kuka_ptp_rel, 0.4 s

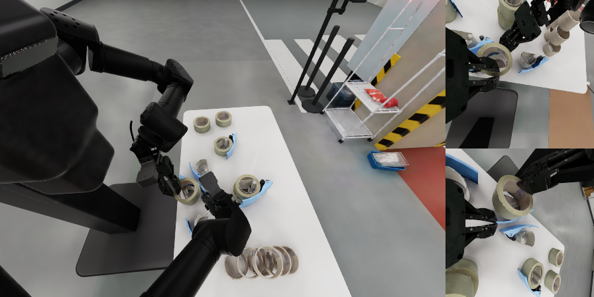R joints -58 -38 93 -82 -18 -4 60, 354 -38 30, -34 53 -78, 84 54 0, 2. L joints -55 26 -86 -126 105 71 61, 232 -49 96, 22 -33 -92, -97 -21 -15, 12. Camera 403 -301 717, 5 60 -80, 100 -7 0

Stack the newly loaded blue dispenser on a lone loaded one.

R: GRIP(0.0)
L: PTP_REL {A1 -1.37, A2 1.37, A3 -1.55, A4 0.61, A5 -4.32, A6 -2.32, A7 -7.80}
L: GRIP(0.0)
